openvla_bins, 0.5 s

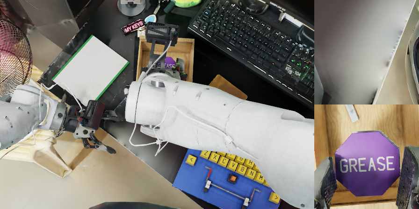R 22 -91 940, 10 -39 91, 99 14 -5, 49. L -105 82 1042, 91 30 27, -23 94 -25, 77. Camera 1079, 0 -26 -97

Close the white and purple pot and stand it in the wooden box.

132 118 130 128 128 132 80 128 128 128 128 128 128 165
